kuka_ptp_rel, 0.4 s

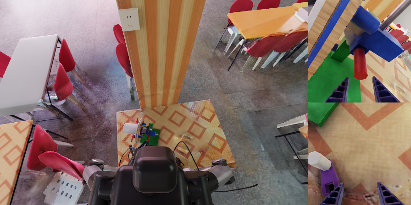R joints -29 -53 103 -119 38 66 18, 199 -144 36, 65 24 -72, 29 -96 -6, 47. L joints -26 39 -97 -93 -80 70 -78, 306 58 114, 90 -41 -15, -22 -72 66, 35. Camera 37 -32 1314, 48 2 -88, 0 -100 -2

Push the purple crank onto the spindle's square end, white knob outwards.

R: PTP_REL {A1 4.54, A2 -0.85, A3 -2.33, A4 -0.31, A5 3.95, A6 -2.74, A7 -5.46}
R: GRIP(47.7)
L: GRIP(36.1)
